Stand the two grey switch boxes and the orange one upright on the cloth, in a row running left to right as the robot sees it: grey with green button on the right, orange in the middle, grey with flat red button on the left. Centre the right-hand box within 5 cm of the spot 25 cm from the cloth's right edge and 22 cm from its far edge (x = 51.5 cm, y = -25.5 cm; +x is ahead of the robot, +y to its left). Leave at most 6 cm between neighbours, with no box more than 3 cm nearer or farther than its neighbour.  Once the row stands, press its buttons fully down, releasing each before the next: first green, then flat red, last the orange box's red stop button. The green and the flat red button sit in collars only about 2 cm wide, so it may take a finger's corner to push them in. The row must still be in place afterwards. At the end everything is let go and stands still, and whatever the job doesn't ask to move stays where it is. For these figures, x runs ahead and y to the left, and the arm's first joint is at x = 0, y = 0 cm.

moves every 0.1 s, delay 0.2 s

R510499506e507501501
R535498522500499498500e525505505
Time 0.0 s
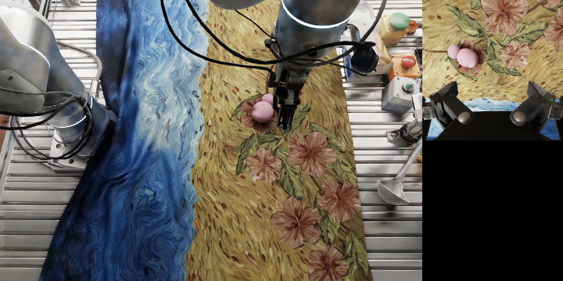C568 R536663333501600499504501600094e427515331

R568496545499498495500e548511511
R592497568499497493500e565519520
R603502587501496492500e574528529
R600507597501496492500e574535535
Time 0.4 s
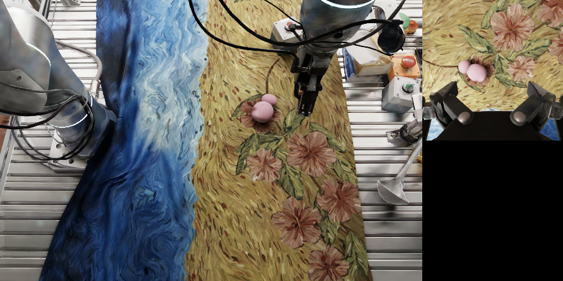C568 R553662343505600498505502600094e438518334

R586510593501497493500e565538537
R566511581502497494500e549534534
R542507555501498496500e530524524
R519503524e513511511
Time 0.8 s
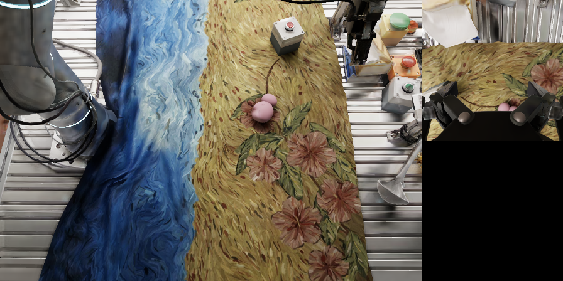C568 R587666378515599499501501600094e463529346

R508499505
R502499500
hold
hold
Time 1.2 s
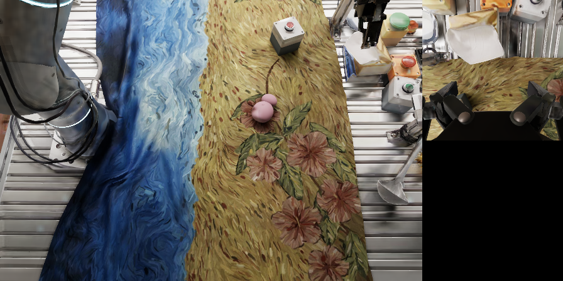C568 R595667388517598500500500600094e470535351

R507502500500500499500e504503500
R526506503501499498500e516514504
R550513507501499496500e532529509
R571520508501500494500e544545512
R581526506501500493500e549557512
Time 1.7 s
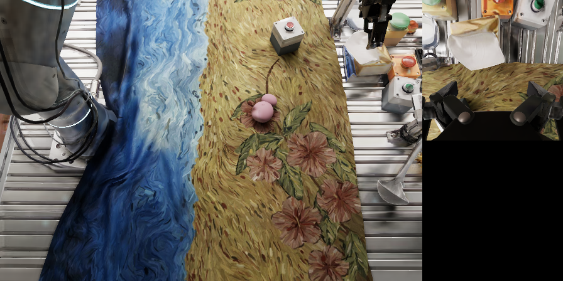C568 R601668389519598500499500600094e474539352

R584531502501500493500e549566511
R579532498500500492500e544569509
R568530494500501492500e535564507
R551525494500501494500e525553504
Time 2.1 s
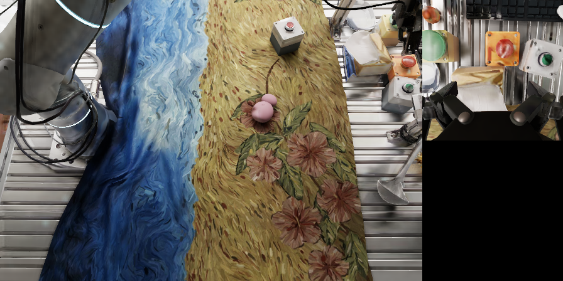C568 R630679391528596501498500600094e491559356

R532515495500501496500e515536502
R516504498e506516501
R506497501
R503496501
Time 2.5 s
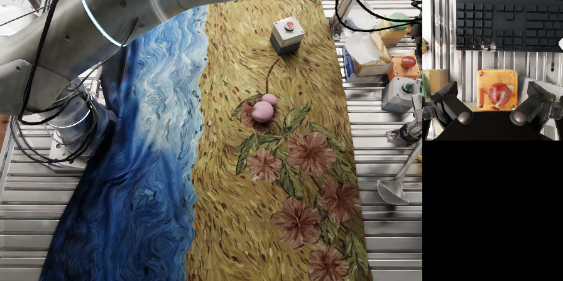C568 R647689388534594500499500600094e500577358

R501498501
R501499501
R500499501
hold
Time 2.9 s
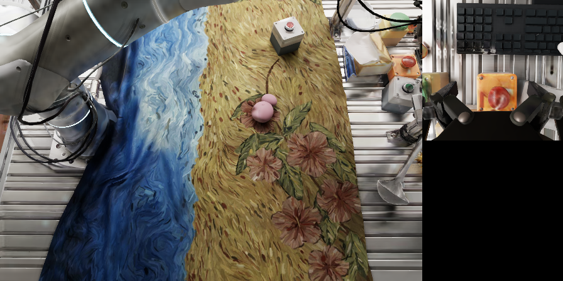C568 R648688388534594500499500600094e500577358

R498503499
R497505497
R495512495500499501500
R495516494
R496514494
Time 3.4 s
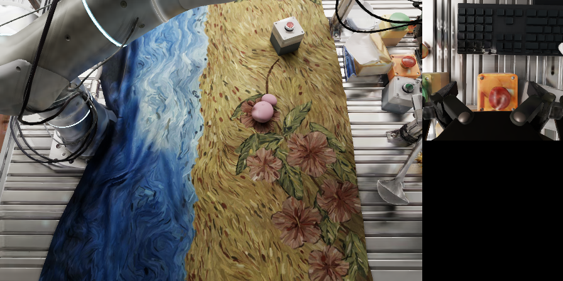C568 R648689389535594501498500600094e500577358

R495516498
R497517500
R498517499
R498516499
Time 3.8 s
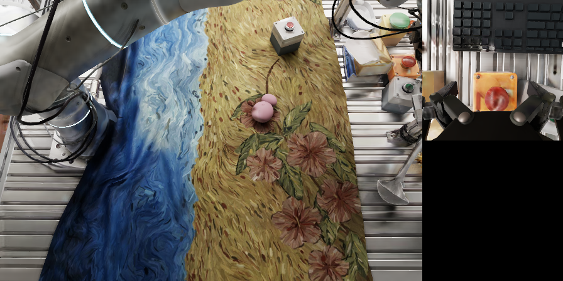C568 R647693387535594501498499600094e500578357

R499513501
R499509501
R499507501
R500505500
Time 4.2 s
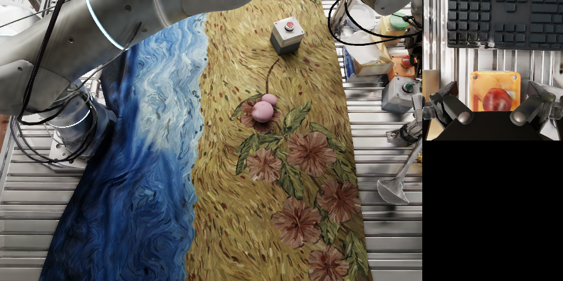C568 R647698387534594501498500600094e501580358

R500505499
R500504500
R500502500
R500501500500500500460
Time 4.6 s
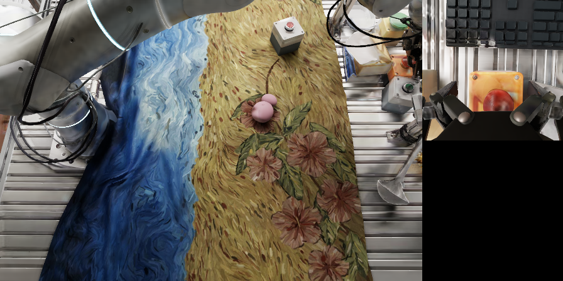C568 R646700388534594501498500600094e501581358

R500501500500500500460
R500501500500500500460
R500501500500500500460
R500501500500500500460
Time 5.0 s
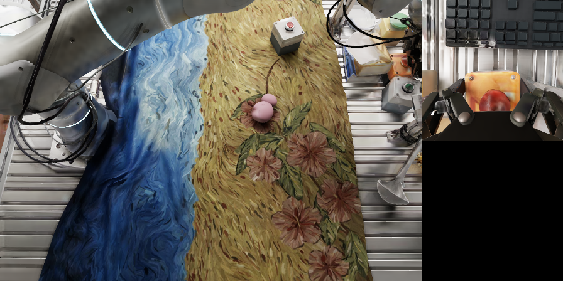C568 R647700388534594501498500600077e502582358

R500501500500500500460
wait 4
R499495499
R499489499
R500483500
R502479501
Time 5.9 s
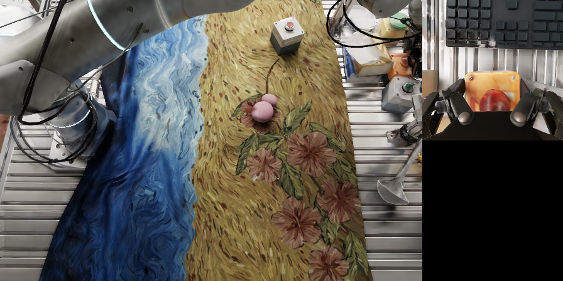C568 R646700388534594501498500600077e501581358

R503478502
R502484501
R502484501
R502482500
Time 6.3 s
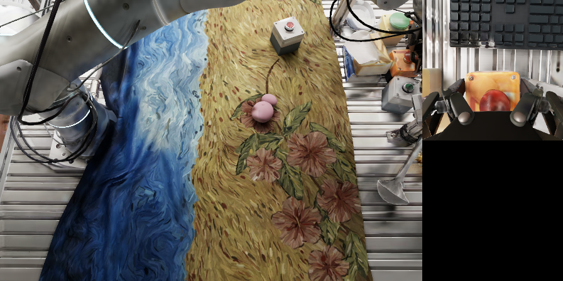C568 R646695387534594501498500600077e500578358

R502479501
R502478501
R503477502
R503482501
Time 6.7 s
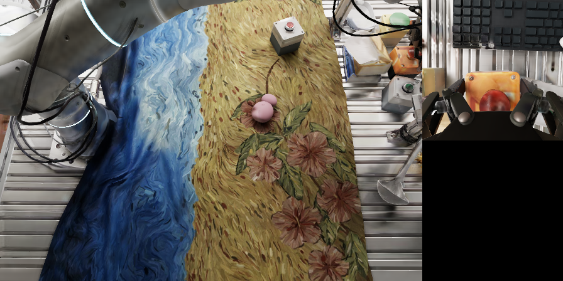C568 R646690387533594501498500600077e500576357

R501483501
R499482501
R498480501
R498480501
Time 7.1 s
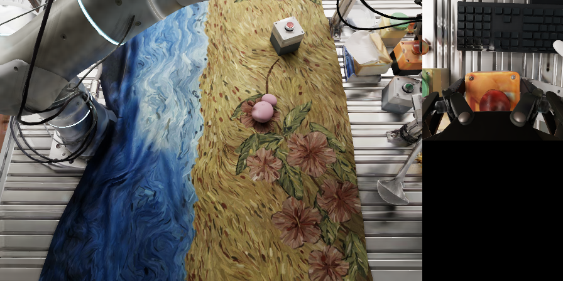C568 R646684387534594501498500600077e499573357

R498483501
R495485501
R491485500
R489485500
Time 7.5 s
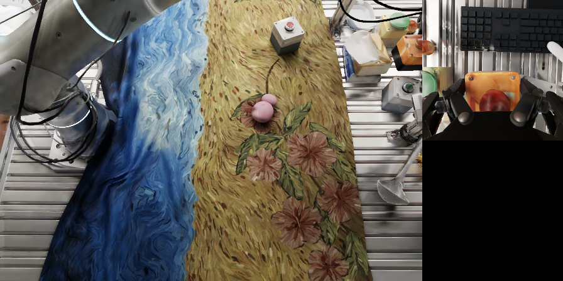C568 R645679387534594501498500600077e497569356

R489485500
R491487500
R490489500
R489489500
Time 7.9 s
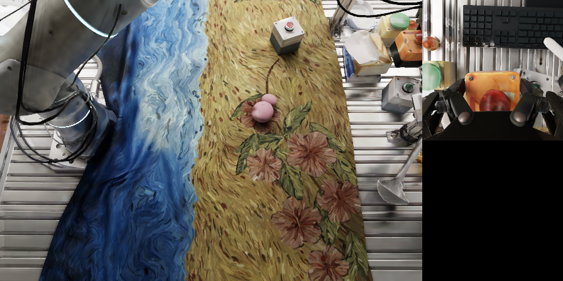C568 R641674387534594501498500600077e494563356

R487488499
R487488499
R487488500
R487489500
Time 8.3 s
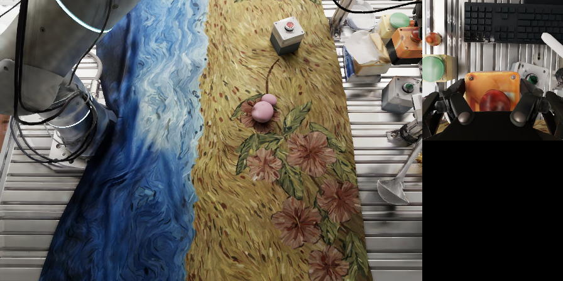C568 R637671387534594501498500600077e491558355

R488490500
R488490499
R488489499
R488488499
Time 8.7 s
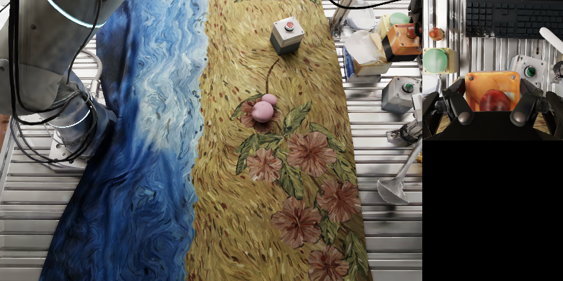C568 R632668387534594501498499600077e487553354

R488487500
R487488499
R487488499
R489490499
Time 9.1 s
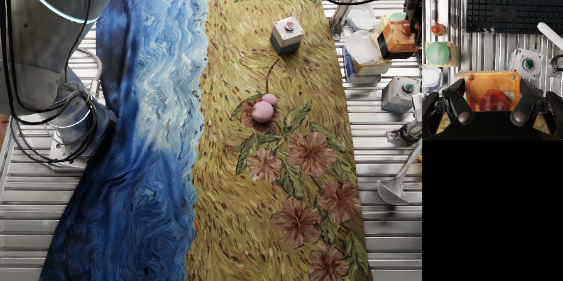C568 R627665387534594501498499600077e483548353

R494493500
R498495500
R500497499
R501496499
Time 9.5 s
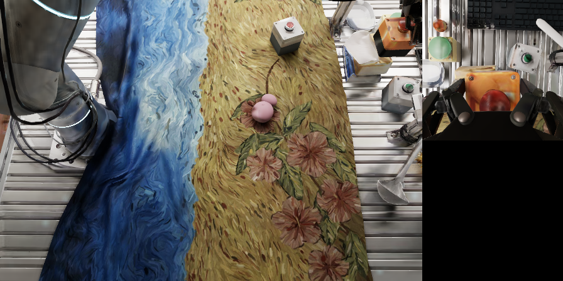C568 R624662387534594501498499600077e480544352

R501496500
R501496500
R501497499
hold
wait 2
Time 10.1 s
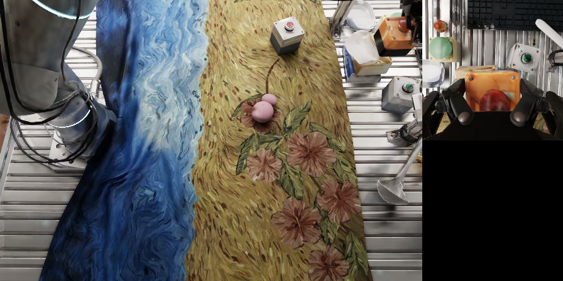C568 R624662387534594501498500600077e480544352

R497502498e499499500
R491509491500498501490e496496498
R480520480501496503490e493492496
R470529466502496504490e490489494
R461535449502497504490e487486491
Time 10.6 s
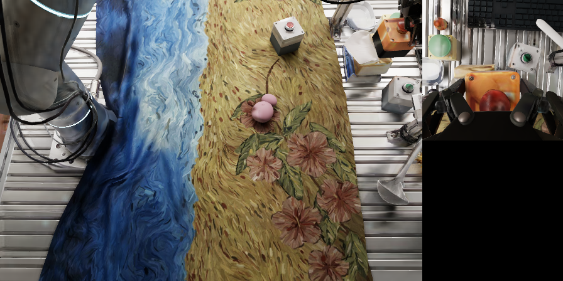C568 R622663386534594503494499600077e479543352

R452538435502498503490e484483489
R443540423502499503490e481482488
R434540414501501502490e480481487
R429536407500504501490e479482487
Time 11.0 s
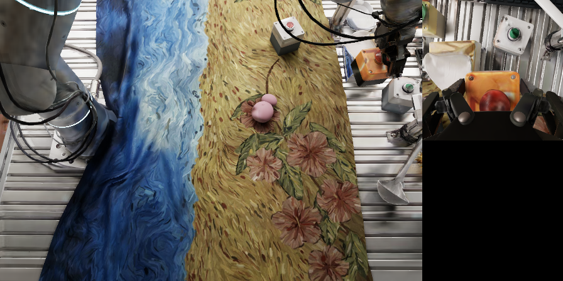C568 R608675369531594510487494599077e474537348

R421533405499506501490e478482487
R416529406498508500490e478483488
R414525412497508500490e479485489
R416521423496508501490e481487490
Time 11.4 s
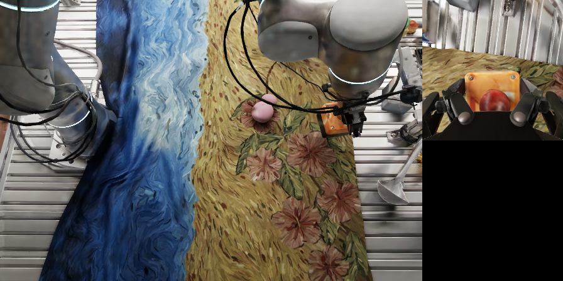C568 R583686334534594510489494599077e466531344

R425516437496507501490e484490492
R439511454497506502490e487492494
R461507473498504502490e492495496
R483503489e497498498
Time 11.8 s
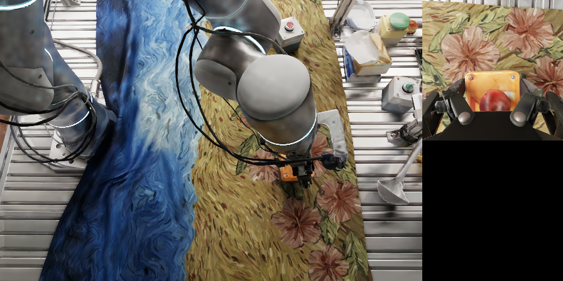C568 R557692308536593503496498600077e459526340

R494502498
hold
hold
hold
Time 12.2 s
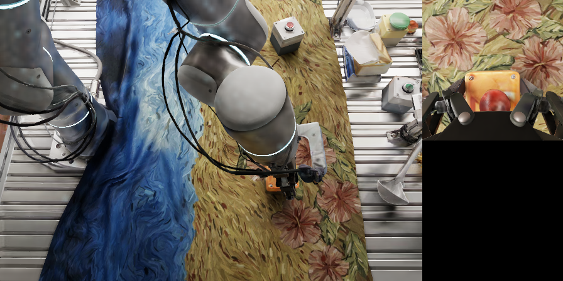C568 R548694302534594500500500600077e457525339

R500504500
R500508500
R500511501
R501511502
R501509502
R501507501
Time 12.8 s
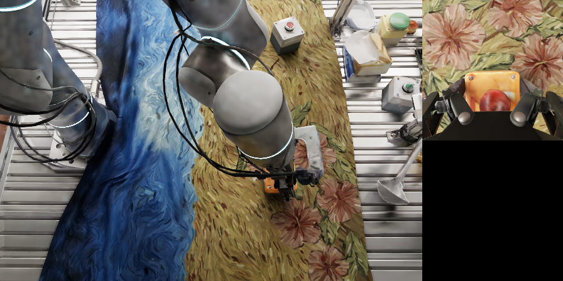C568 R547697301534594500500500600077e459526339

R502505501
R502503501
R502502502
R501502501
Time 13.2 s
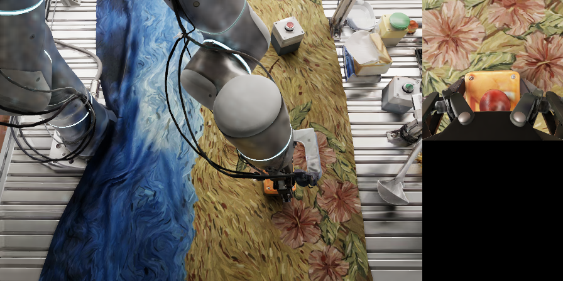C568 R547699301534594500500500600077e462528339

R501502501500500500517
R501501501500500500517
R501500501500500500517
R501500501500500500512
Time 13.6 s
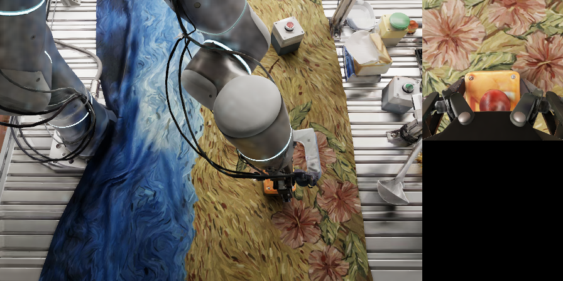C568 R547699301534594500500500600079e462528338

hold
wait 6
R500494500
R500488500
R500484499
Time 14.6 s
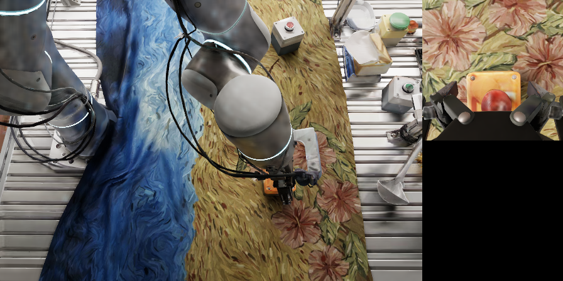C568 R548699302534594500500500600094e462528339

R498484498
R498485497
R497486498
R497485498
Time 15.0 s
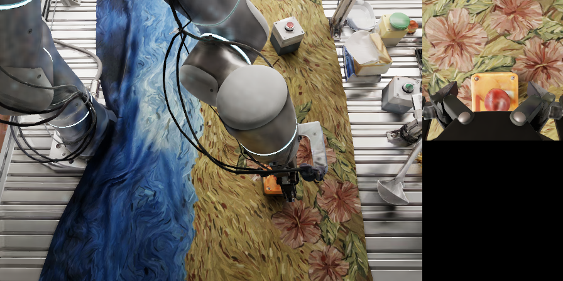C568 R549694302534594500500500600094e457525340

R497484498
R498484498
R498486498
R498492498
